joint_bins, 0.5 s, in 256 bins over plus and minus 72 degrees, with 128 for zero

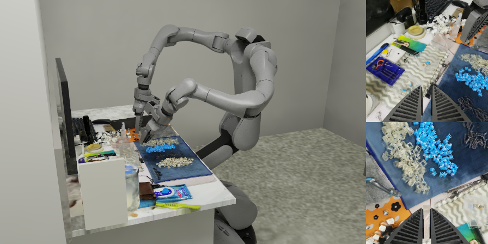R joints 22 -30 -125 -92 2 2 63, 557 -130 97, 15 -8 -99, 48 88 0, 12. L joints 44 52 39 -108 -30 60 -44, 580 91 126, 31 -55 -78, -87 -49 -1, 17. Camera 969 1680 816, -33 -88 -34, -94 35 0

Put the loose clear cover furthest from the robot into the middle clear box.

120 167 130 159 126 116 130 19 129 132 128 126 122 126 132 36
